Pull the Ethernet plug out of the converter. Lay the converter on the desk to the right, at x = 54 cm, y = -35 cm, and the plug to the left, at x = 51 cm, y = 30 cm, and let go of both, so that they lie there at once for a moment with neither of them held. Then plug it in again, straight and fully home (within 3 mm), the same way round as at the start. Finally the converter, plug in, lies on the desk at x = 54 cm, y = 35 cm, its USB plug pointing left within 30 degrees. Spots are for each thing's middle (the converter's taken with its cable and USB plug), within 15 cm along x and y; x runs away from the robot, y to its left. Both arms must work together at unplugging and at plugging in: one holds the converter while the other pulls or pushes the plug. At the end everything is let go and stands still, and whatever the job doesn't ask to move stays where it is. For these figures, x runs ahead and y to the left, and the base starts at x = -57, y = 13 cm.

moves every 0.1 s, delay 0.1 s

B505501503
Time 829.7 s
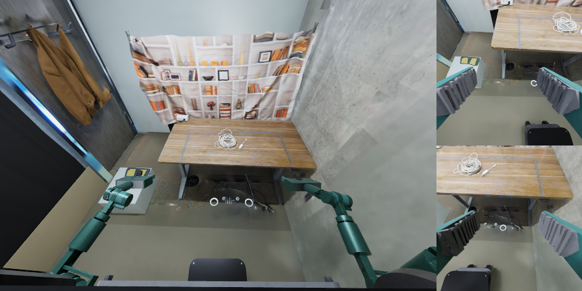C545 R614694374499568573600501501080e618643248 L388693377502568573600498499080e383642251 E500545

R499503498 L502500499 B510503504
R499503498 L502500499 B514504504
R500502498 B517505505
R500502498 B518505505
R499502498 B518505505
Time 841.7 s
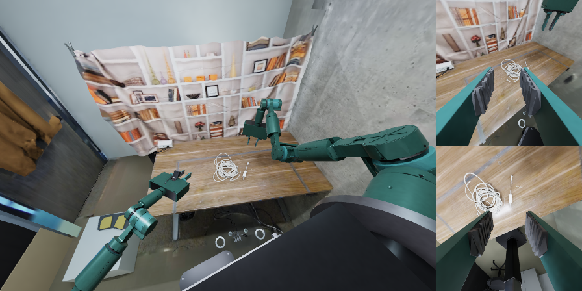C545 R560668422500600505594502466043e568613352 L463658358541543580590496456034e405637232 E476545

R502495503497503500500 L517493505501504500500
R501497502 L510496503
L505498502e493498506
L501499500e491499504
hold
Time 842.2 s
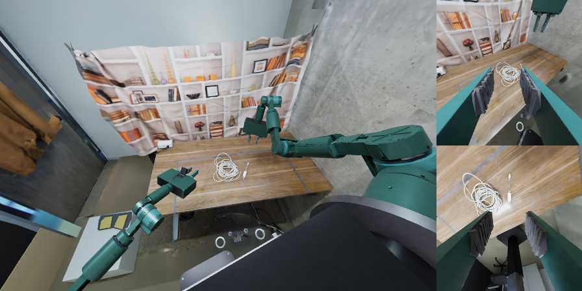C545 R561666423500600502593501463043e568609356 L471655360545542579587496452034e405635238 E476545

hold
hold
R500506500e500505502 L500507501e500507500
R500513500e500512501 L500514500e500514500
R500518500e500516501 L500518500e499518499
R500518500e500516501 L500518500e499518500
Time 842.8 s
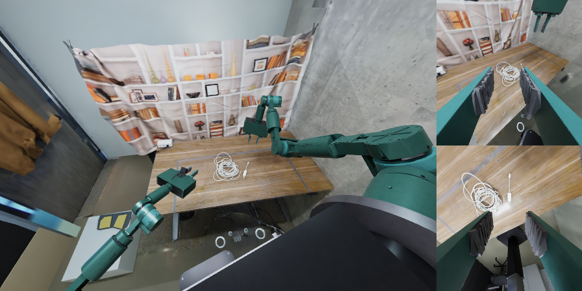C545 R557666424500600502593501463043e565609357 L467656361545542579588496452034e402635239 E476545

R500517500e500516502 L500518500e500519499
R500518500e500516502 L500517500e500519499
R500518500e500516501 L500517500e499519500
R500517500e500516501 L500518500e499518499
R499517500e500516502 L500518500e500519499
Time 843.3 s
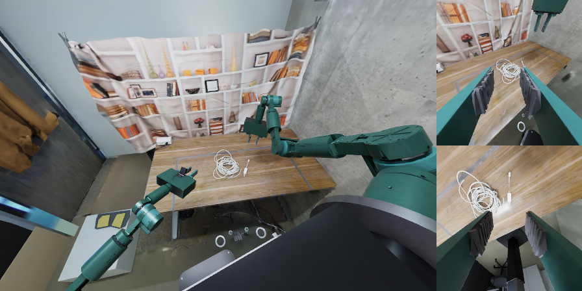C546 R559671424500600502593501463043e566614357 L468661361546542579587496451034e401640240 E476545

R499518500e500516502 L500517500e500519499
R500518500e500516502 L500518500e499519499
R500517500e500516502 L500518500e499518499
R500518500e500516502 L501517500e500519499
R500518500e500516502 L500517500e500519499
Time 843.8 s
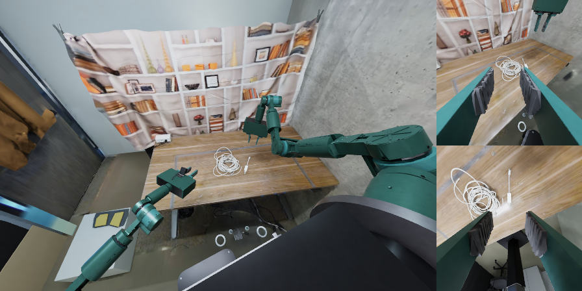C545 R559668423500600502593501463043e567611356 L468658360545542579587496452034e402637239 E476545

R500518500e500516502 L500518499e499519499
R500517500e500516502 L500518500e499518499
R500517500e500516502 L500518500e499518500
R499518500e499516502 L500518500e499519499
R500518500e499516502 L500518500e500519499
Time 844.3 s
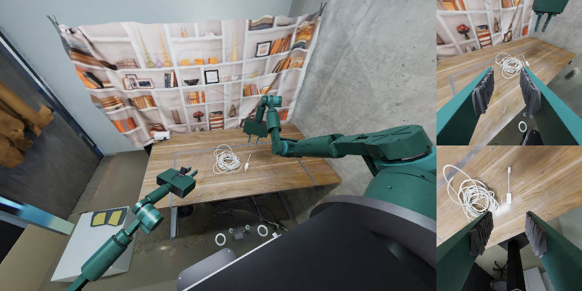C545 R560666421500600502593501463043e568608354 L469655358545542579588496452034e404635236 E476545

R500518500e500516502 L500517500e500519499
R499518500e500516502 L500517500e499518499
R500517500e500516502 L500518500e499518499
R500517500e500516502 L500518500e499519499
R500518500e500516502 L500518500e500519499
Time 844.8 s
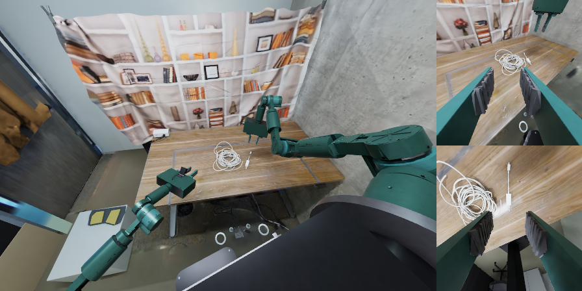C545 R561666423500600502592501461043e567609355 L469656361546542578587496451034e401635240 E476545

R500518500e500516502 L500518500e500519499
R499518500e500516502 L500517499e499519499
R499518500e500516502 L500518499e499519499
R500517500e500516502 L500518500e500518499
R500517500e500516502 L500518500e500518500
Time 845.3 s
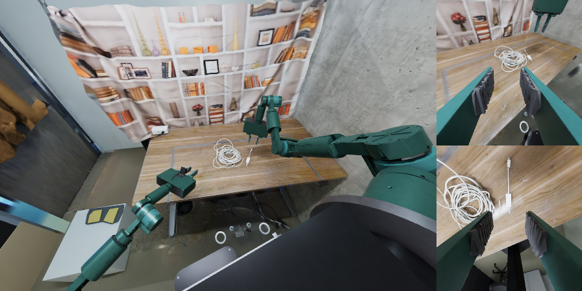C545 R560668423500600502593501463043e568611356 L470657360545542579588496452034e404637238 E476545

R500518500e500516502 L500517500e500518500
R500518500e500516502 L500517500e500519500
R500518500e500516502 L501518500e500519500
R499518500e500516502 L500518500e500518500
R499517500e500516502 L500517500e499518499
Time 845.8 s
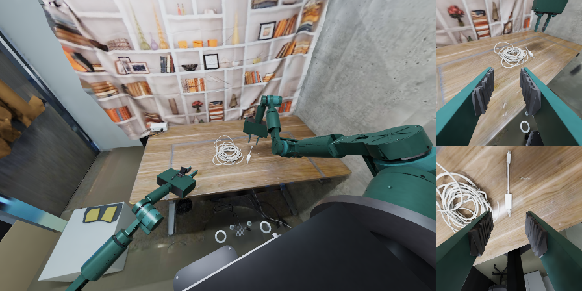C545 R562670422500600502593501463043e570613355 L471660359545542579588496452034e406640237 E476545

R500517500e499516502 L500518500e499519500
R500518500e499516502 L500518500e500519499
R500518500e500516502 L500518500e500518499
R500518500e500516502 L500518500e499518499
R500518500e500516502 L500517500e499519499
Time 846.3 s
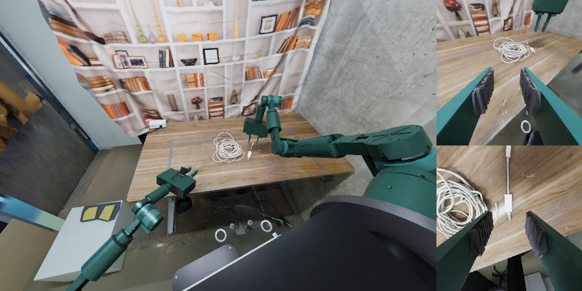C545 R557668423500600502593501463043e565610356 L466657360545542579588496452034e401637237 E476545

R500517500e500516502 L500517500e500519499
R500517500e500516502 L501518499e500519499
R500518500e500516502 L500518499e499519499
R500518500e500516502 L500518500e499518500
R500518500e500516502 L500518500e500518500
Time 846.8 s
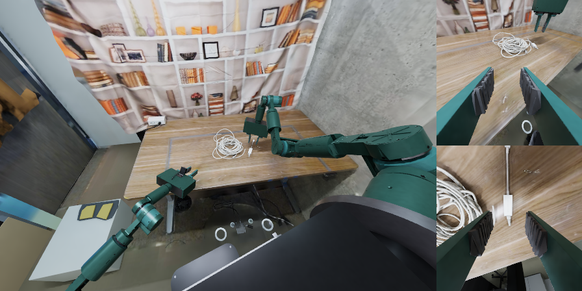C546 R556674420500600502592501461043e563616352 L464663358546542578587496451034e397642237 E476545

R500512500e500510502 L500511500e500513499
R500505500e500504502 L500506500e500507500
R500502500e500502502 L500503500e500505500
R500503501e500502502 L500503500e499506500
R500504500e500502502 L500504500e499505500
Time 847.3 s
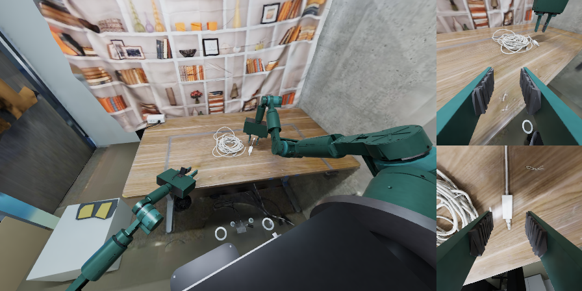C544 R558668425500600502593501464043e567611358 L468657361544542580588496453034e404637238 E476545

R500503500e500502501 L500503500e500504499
R500503500e499502502 L500503500e500505500
R500502500e499503502 L500503500e499506500
R500503500e500503502 L500503500e499505499
R500503500e500502502 L500503500e500504499
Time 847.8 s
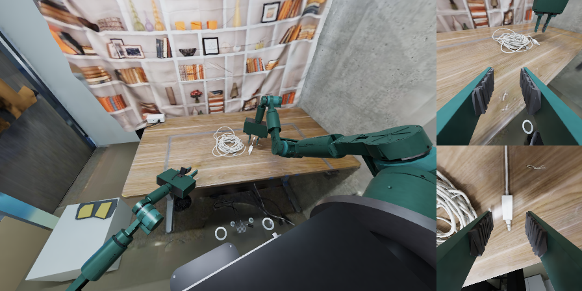C545 R560668427500600502592501462043e566610360 L468657366546542578587496451034e401637244 E476545

R500503500e500503502 L500503500e500505499
R500503500e499503502 L500503500e499506500
R500504500e499503501 L500503500e499505500
R500503500e500502502 L500503500e500505499
R500502500e500503502 L500503500e500505500
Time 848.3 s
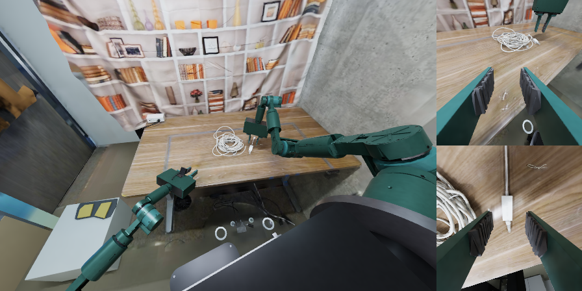C545 R560668427500600502592501462043e566610360 L468657365546542578587496451034e401637244 E476545

R500502500e500501502 L501502499e499504499
Re500500502 Le499502499
Re500500502 Le500502500
Re500500501 Le500502500
Re500500501 Le500502500
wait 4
R499504500
R499507501
R499513502
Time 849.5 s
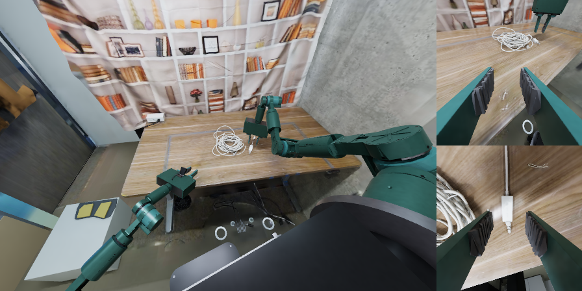C545 R559668428500600502592501462043e567610360 L468657366546542578587496451034e401636244 E476545

R499517503499499500500
R499519503
R500520502
R499516501
R500513500
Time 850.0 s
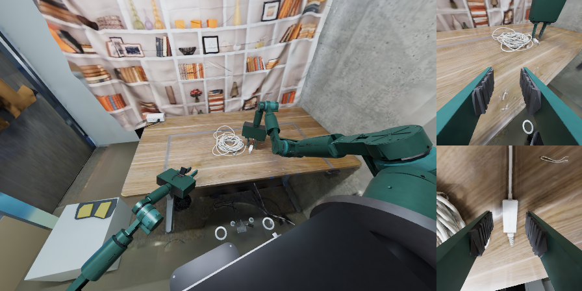C545 R559677429500600501593500463043e567610360 L468657366546542578587496451034e401636244 E476545

R500509500
R500505500
R500502500
hold
hold
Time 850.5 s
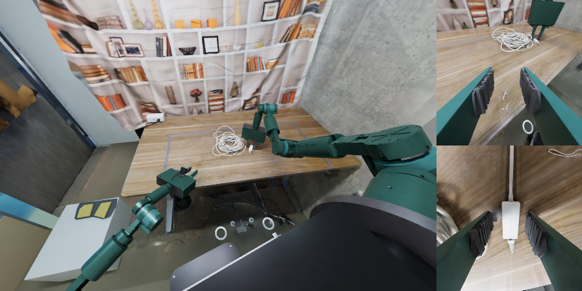C545 R559680429500600501593500463043e567610360 L468657366546542578587496451034e401636244 E476545

hold
R500501500500500500460
R500501500500500500460
R500501500500500500467
R500501500500500500479
R500501500500500500479
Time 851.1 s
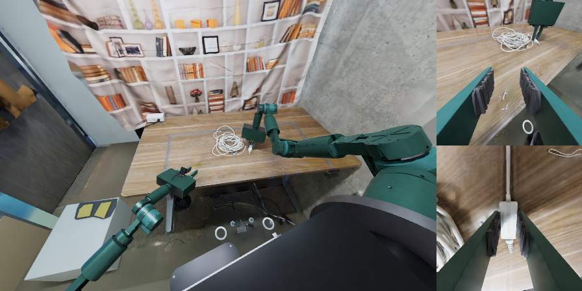C545 R559680429500600501593500463021e567610360 L468657366546542578587496451034e401636244 E476545

R500500500500500500479
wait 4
R500494500 L500501501
R500488500 L500501502
R500477500 L501501503
R499467500 L502502504
R487461494 L503502504e493497508
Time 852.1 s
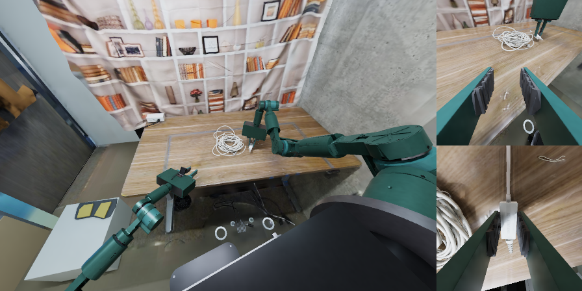C545 R558671429499600500592501462021e565609360 L468658366545542578587497451034e401636245 E476545

R474459486500502500490 L503501505e492497509
R461477479500504500490 L502502507
R451496475500504500490 L503502506
R448502472500504500490 L503502506
R448502472500504500490 L503502506
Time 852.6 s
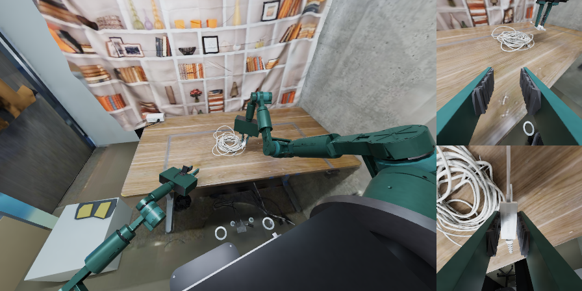C545 R541660420500600501590500456021e554608356 L470659369546542578587497451034e400634249 E476545

R448503473500504500490 L503502506e496496508
R449503473500504501490 L503502506e495496509
R449503473500504501490 L504501506
R449503472500504500490 L503502506
R450502473500504500490 L503502506
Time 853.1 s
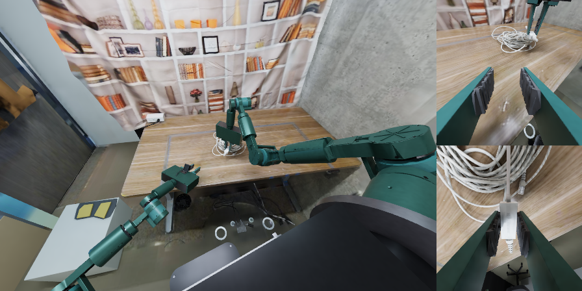C545 R511662404500600501585501447021e537606344 L471660373545542579587497451034e400632253 E476545

R451502474500504500490 L503501506
R457502478 L503501505e496496508
R464502481500502500490 L502502504e495496508
R472501485e494494497 L501501504
R477501488500502500490e498496501 L501501503
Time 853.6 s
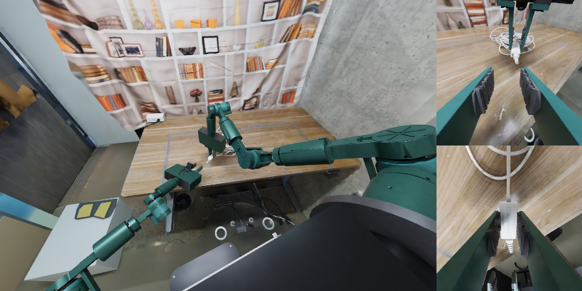C545 R490663394500600501582501442021e528601337 L473660375546542578587496451034e401630255 E476545

R486501493 L501500502
R492500496 L500501502
R496500498
Le495499502
Le495499502
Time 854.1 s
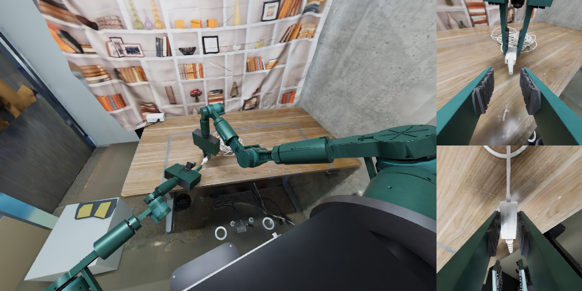C545 R485663391500600501581501441021e526599337 L473660375546542579587496451034e401630256 E476545

hold
hold
hold
hold
L501501502
L503501504
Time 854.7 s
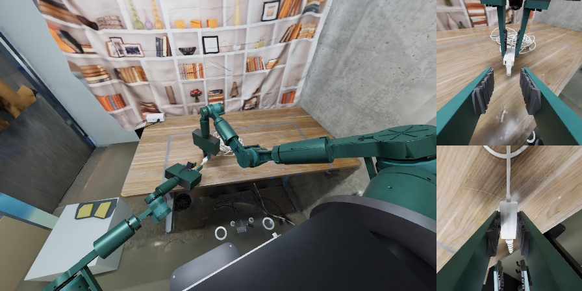C545 R485663391500600501581501441021e526599337 L473660376545542579587496451034e401629258 E476545

L506500507501501500500
L508500511
L508500512
L508500512
L507500510501501499500e504491512
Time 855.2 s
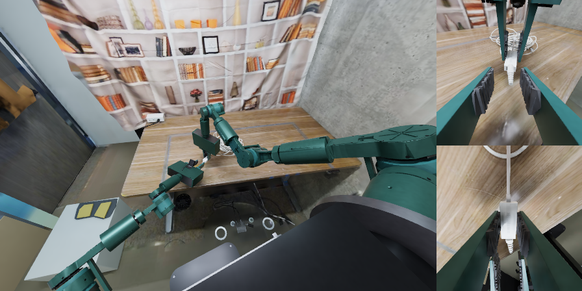C545 R485663391500600501581501441021e526599337 L476661381546541579587498451034e404626261 E476545

L506500508e501492510
L505500505
L502500503
L501500502
hold
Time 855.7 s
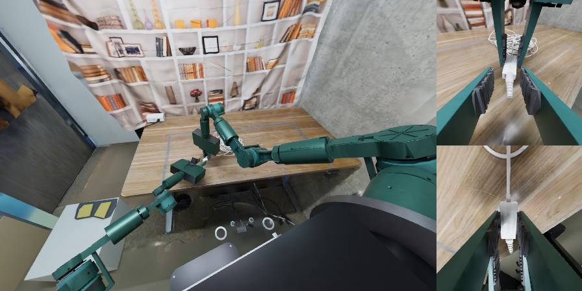C545 R485663391500600501581501441021e526599337 L478661384547540579587497450034e406623264 E476545

hold
hold
L500500500500500500466
L500500500500500500466
L500500500500500500476
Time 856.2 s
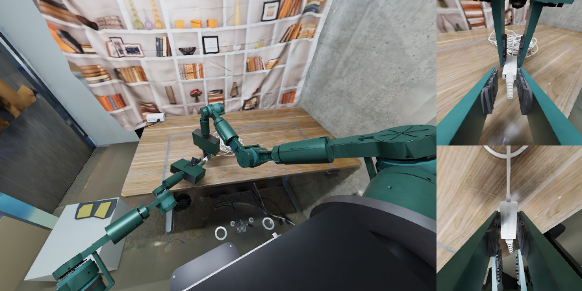C545 R484663391500600501580501441021e526599337 L478661384547540579587497450018e406623264 E476545

L500500500500500500487
L500501500500500500492
L500501500500500500492
L500500500500500500492
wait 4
L499500498
L498500496
L498501495
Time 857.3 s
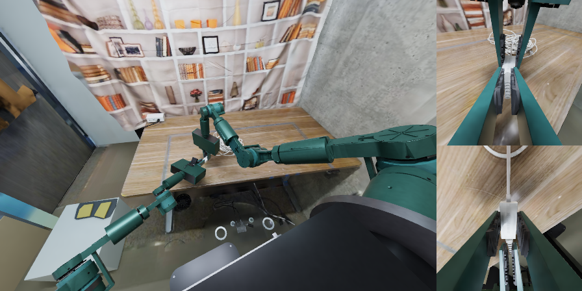C545 R484663391499600501580501441021e526599337 L478660383547541579587496450009e406623264 E476545

L497501495
L497500495
L496500494
L496500493e487503498
R501501502 L496500492e487503498
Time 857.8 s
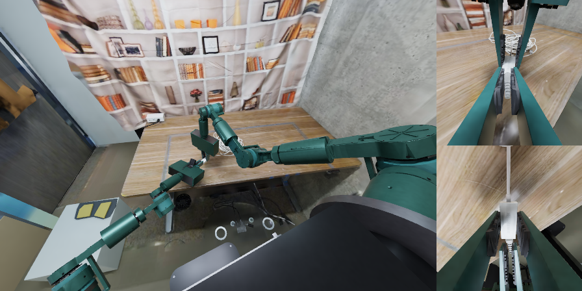C545 R482663389499600499581501441021e526599337 L477660381547540579587496451009e403625262 E476545

R502501504 L495501492
L494501492
L496501493
L496501495
L498501497
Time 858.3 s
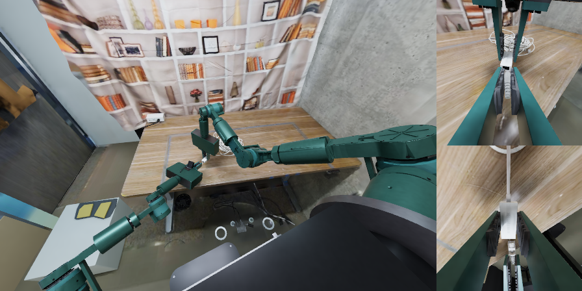C545 R483663390499600501581501442021e526599337 L475659377547540579586496450009e398627260 E476545

hold
hold
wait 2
R507500501 L498501500
R513501503 L497501501
R524501505 L494502501
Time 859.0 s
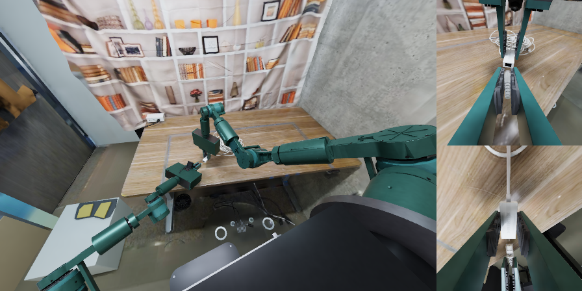C545 R486663391499600501581501441021e529602337 L474660377547540579587496450009e396628260 E476545

R534501507 L492503502501499500492
R547502510500502500490e529528507 L489504503
R555502512e535530510 L487505502501499500492
R559502513 L486504503
R558502512 L487504503501498500492
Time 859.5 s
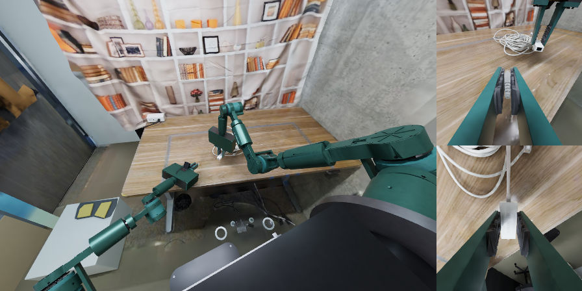C545 R508663396499600502580501440021e540612339 L469661377546539580587498451009e395628259 E476545

R559502513500502500490 L486504503
R559501513 L487505502501499500492e492502498
R558501513 L487504502
R558501513 L486505503501499501492
R558501513500502500490 L487506503501498500492
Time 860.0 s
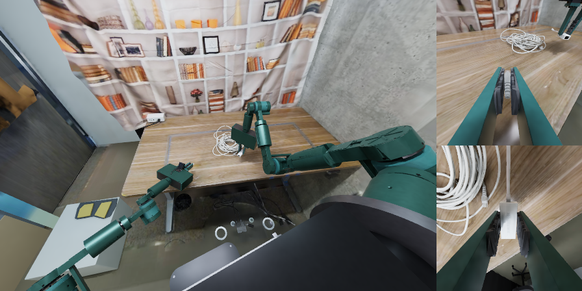C545 R540663402499600501580501440021e558621345 L461663379544537582588499453009e391629257 E476545

R559501513 L488506502
R559501513 L488507502501499500492
R558501513500501499490 L489507502
R558501512500502499490 L489509502501499500492
R558500512 L489509502
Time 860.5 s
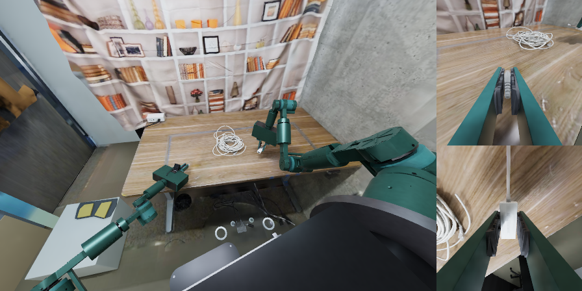C545 R575663410500600502578501438021e579623351 L454667381542535584589500455009e391631255 E476545

R559500513500501500490 L491511501
R558500513500502500490 L493511502501499500492
R556505512 L494512502
R554510512 L497513500
R539521508 L498512500
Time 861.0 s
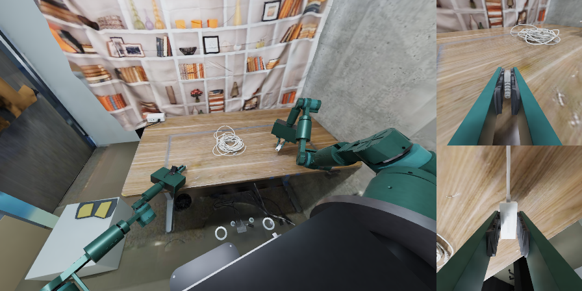C545 R603665415500600501577501436021e596622354 L450673382541535584590500457009e395632253 E476545

R525529505 L500510500
R512528502 L501507500
R504525501 L501506500
R502517500 L500505500
R500510499 L500503500
